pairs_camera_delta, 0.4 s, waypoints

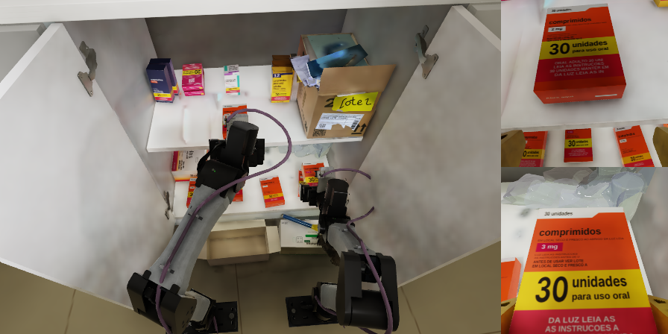R 230 61 939, -5 -44 90, 100 -6 2, 77. L -36 -63 756, -3 -39 92, 100 -2 2, 89. Camera 938, -1 -57 -82

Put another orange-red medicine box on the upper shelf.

R: position x=+4 y=+12 z=-62 rotation rx=-2.1 ry=-0.5 rz=-0.8 grip=-3 | L: position x=+20 y=+52 z=-8 rotation rx=+1.3 ry=-1.0 rz=-2.6 grip=+5
